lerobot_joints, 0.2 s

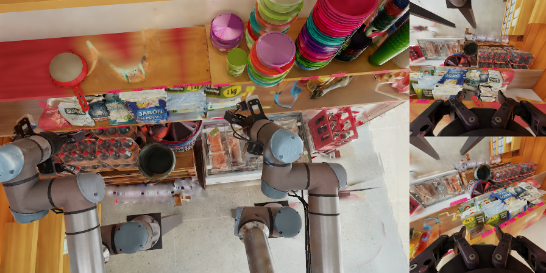R joints 84 -126 119 -119 -73 18, 386 -133 422, 59 23 -77, 17 90 40, 78. L joints 94 -122 110 -107 -92 2, 367 454 442, 49 -1 -87, -2 100 -2, 88. Camera 85 14 1264, 27 -2 -96, -9 -100 0
{"right_j1.pos": 84.4, "right_j2.pos": -126.4, "right_j3.pos": 119.4, "right_j4.pos": -118.7, "right_j5.pos": -72.8, "right_j6.pos": 18.0, "right_grip.pos": 89, "left_j1.pos": 93.7, "left_j2.pos": -122.1, "left_j3.pos": 109.6, "left_j4.pos": -106.6, "left_j5.pos": -91.9, "left_j6.pos": 2.3, "left_grip.pos": 100}

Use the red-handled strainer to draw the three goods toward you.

{"right_j1.pos": 107.7, "right_j2.pos": -116.5, "right_j3.pos": 121.9, "right_j4.pos": -143.1, "right_j5.pos": -82.7, "right_j6.pos": 48.5, "right_grip.pos": 86, "left_j1.pos": 103.6, "left_j2.pos": -118.6, "left_j3.pos": 107.4, "left_j4.pos": -107.3, "left_j5.pos": -96.7, "left_j6.pos": 11.0, "left_grip.pos": 100}
